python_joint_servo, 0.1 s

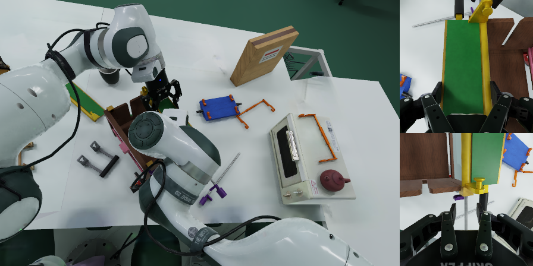R joints -9 -12 54 -119 -15 107 13, 392 -73 232, 25 -33 -91, 55 -72 42, 40. L joints -15 31 -19 -72 -21 91 117, 538 -5 222, -39 -36 -85, -61 79 -5, 73. Camera 150 11 868, 43 -18 -89, -2 -98 19
right.servo_j([-0.165, -0.203, 0.950, -2.070, -0.267, 1.866, 0.229])
right.gripper.move(0.040)
left.servo_j([-0.270, 0.547, -0.324, -1.251, -0.369, 1.581, 2.044])
left.gripper.move(0.073)

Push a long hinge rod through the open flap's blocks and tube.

right.servo_j([-0.098, -0.365, 0.842, -2.118, -0.095, 1.829, 0.101])
left.servo_j([-0.267, 0.543, -0.323, -1.261, -0.369, 1.589, 2.048])
left.gripper.move(0.033)
